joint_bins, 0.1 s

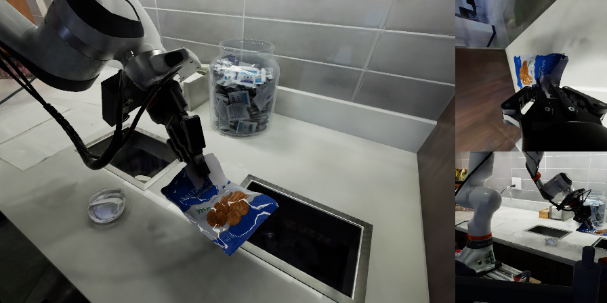R joints 8 15 -34 -125 -55 131 31, 455 -368 123, -20 -70 -68, 18 66 -73, 19. Camera 233 -577 399, 66 44 -61, 57 -82 2

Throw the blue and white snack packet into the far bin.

117 140 130 143 132 138 115 58
